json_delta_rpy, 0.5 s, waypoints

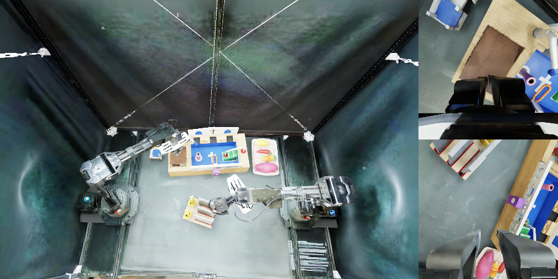R 26 -98 258, 26 19 -95, 83 45 32, 19. L 237 172 158, 0 0 -100, 59 -81 0, 0. Camera -198 29 1249, 43 -2 -90, 2 -100 3

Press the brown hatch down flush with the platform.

{"right": {"position": {"x": -14.3, "y": -10.5, "z": 0.5}, "rotation": {"roll": -1.4, "pitch": 1.9, "yaw": 2.1}}, "left": {"position": {"x": -0.1, "y": -0.1, "z": 0.0}}}
